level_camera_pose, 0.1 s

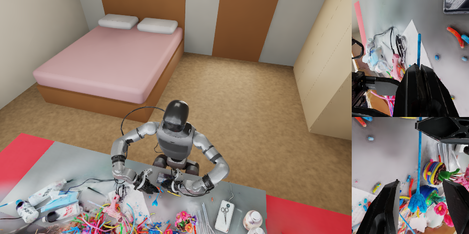R -112 1005 442, 69 71 -18, 67 -71 -22, 45. L -72 1021 487, -75 58 31, 56 81 -16, 2. Camera 1141, 0 71 70, 100 0 0
R472751361569571482567429478045 L482755372425558531556581484002

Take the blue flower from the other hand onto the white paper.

R476756359568571481567429476045 L482755372425558531556581484000
